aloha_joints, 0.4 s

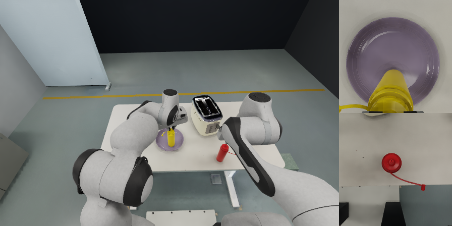R joints 0 -43 1 -143 -1 101 46, 328 -246 313, 1 -3 -100, 0 -100 3, 78. L joints -16 1 -5 -122 0 123 7, 507 67 182, -2 0 -100, 32 -95 0, 16. Camera -83 61 961, 68 2 -74, 0 -100 -2
[-0.272, 0.017, -0.081, -2.134, -0.004, 2.139, 0.117, 0.20, 0.004, -0.752, 0.013, -2.499, -0.020, 1.757, 0.805, 1.00]

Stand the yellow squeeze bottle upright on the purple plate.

[-0.278, 0.012, -0.075, -2.153, 0.003, 2.166, 0.115, 0.00, 0.004, -0.752, 0.013, -2.499, -0.020, 1.757, 0.805, 1.00]
